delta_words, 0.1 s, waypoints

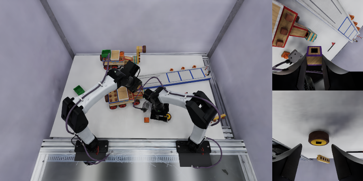R 175 922 358, 19 98 -5, 21 1 98, 69. L -1 760 481, 24 86 46, 61 -50 62, 31. Camera 960, -2 86 51, 100 2 0

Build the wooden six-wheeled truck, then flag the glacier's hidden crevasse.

R right 8 down 19 away 1 tipaway 1 tipleft 1 open 1 L tipaway 0 close 31
